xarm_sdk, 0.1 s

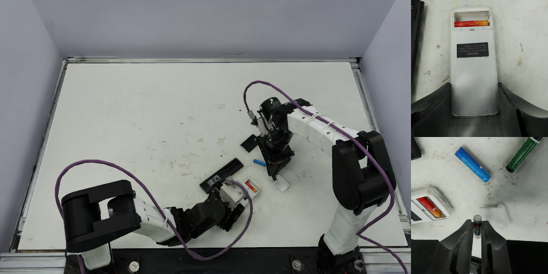R 269 -179 48, -3 11 -99, 34 -93 -12, 8. L 169 -53 19, 58 -67 -47, -75 -66 0, 54. Camera -153 26 947, 51 0 -86, -1 -100 0
right.set_servo_cartesian([268.7, -178.8, 47.6, -173.3, -0.7, 19.8])
right.set_gripper_position(72)
left.set_servo_cartesian([169.0, -53.1, 18.8, 179.4, -62.1, -48.5])
left.set_gripper_position(507)

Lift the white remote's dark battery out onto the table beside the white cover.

right.set_servo_cartesian([278.7, -218.3, 48.7, -177.0, -1.8, 6.4])
right.set_gripper_position(0)
left.set_servo_cartesian([161.6, -35.7, -4.2, 183.2, -56.6, -52.4])
left.set_gripper_position(193)
